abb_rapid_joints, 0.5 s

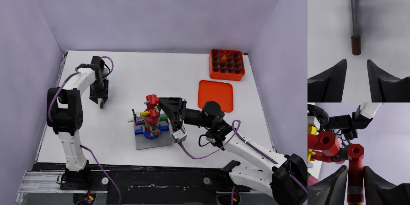R joints 36 62 30 32 -43 -88, 232 -19 286, 19 98 0, 1 0 100, 24. L joints -6 115 87 -51 -5 -7, 385 279 58, 19 7 -98, 4 -100 -7, 32. Camera -166 15 965, 51 0 -86, 0 -100 0
T_ROB_R: MoveAbsJ [36.0,62.1,30.2,32.3,-42.5,-88.0], vmax, fine, tool0;
T_ROB_R: g_MoveTo 23.5;
T_ROB_L: MoveAbsJ [-5.6,115.5,86.9,-50.7,-4.8,-7.2], vmax, fine, tool0;
T_ROB_L: g_MoveTo 31.8;

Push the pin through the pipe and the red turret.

T_ROB_R: MoveAbsJ [36.8,62.2,29.8,31.5,-42.0,-89.0], vmax, fine, tool0;
T_ROB_R: g_MoveTo 0.0;
T_ROB_L: g_MoveTo 31.6;
